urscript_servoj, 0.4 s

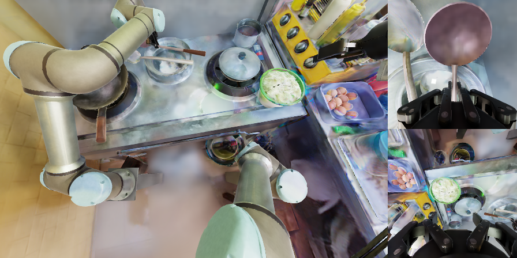R joints 45 -127 110 -96 -71 -41, 374 -433 419, 48 -2 -88, -1 100 -2, 88. L joints 72 -39 52 -111 -96 86, 838 214 97, 10 -14 -98, 97 -22 13, 15. Camera 54 -22 740, 31 1 -95, -2 -100 -1
servoj([0.7862, -2.2098, 1.9239, -1.6794, -1.2464, -0.7156]) # right
rq_move(0) # right
servoj([1.2606, -0.6888, 0.9054, -1.9306, -1.6743, 1.4978]) # left
rq_move(211) # left

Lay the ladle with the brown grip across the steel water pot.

servoj([1.2601, -0.6852, 0.9096, -1.9387, -1.6743, 1.4971]) # left
rq_move(255) # left
